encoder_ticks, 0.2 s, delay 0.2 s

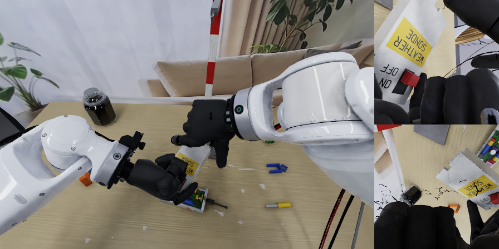R joints -52 -51 54 -122 -47 -42 54, 407 -49 300, 3 1 -100, -54 -84 -2, 86, tips -28 -85 212, -12 -205 208, -4 -128 129, 4 -129 100, 23 -132 101. L joints 61 -46 -49 -111 154 -24 68, 362 8 234, 62 -38 -69, -54 -84 -3, 67, tips -41 112 201, -22 199 197, -21 139 96, -6 135 87, 10 128 81. Camera 161 -12 621, 68 1 -74, 0 -100 -1
1456,1464,2659,659,1514,1566,2665,86,-28,-85,212,-12,-205,208,-4,-128,129,4,-129,100,23,-132,101,2745,1520,1492,789,3805,1780,2826,67,-41,112,201,-22,199,197,-21,139,96,-6,135,87,10,128,81

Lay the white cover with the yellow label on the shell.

1414,1429,2639,719,1373,1554,2574,88,-28,-85,212,-11,-205,208,-4,-128,129,4,-129,100,23,-132,101,2744,1520,1494,789,3804,1780,2824,24,-41,112,201,-23,199,197,-21,139,96,-6,135,87,10,128,81
